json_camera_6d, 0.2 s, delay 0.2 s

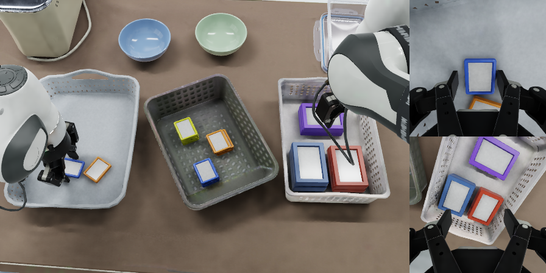R 275 -39 805, 1 48 88, 91 -36 19, 77. L -308 71 927, 0 46 89, 22 -87 45, 56. Camera 858, -1 -48 -88
{"right": {"position": [0.275, -0.039, 0.805], "rotation": [-0.404, -0.798, 0.447, 0.915, -0.359, 0.185], "gripper": 0.077}, "left": {"position": [-0.308, 0.071, 0.927], "rotation": [-0.977, -0.192, 0.097, 0.215, -0.866, 0.452], "gripper": 0.056}}

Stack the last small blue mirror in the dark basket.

{"right": {"position": [0.275, -0.039, 0.805], "rotation": [-0.404, -0.798, 0.447, 0.915, -0.360, 0.184], "gripper": 0.077}, "left": {"position": [-0.307, 0.066, 0.927], "rotation": [-0.977, -0.192, 0.094, 0.214, -0.864, 0.455], "gripper": 0.057}}
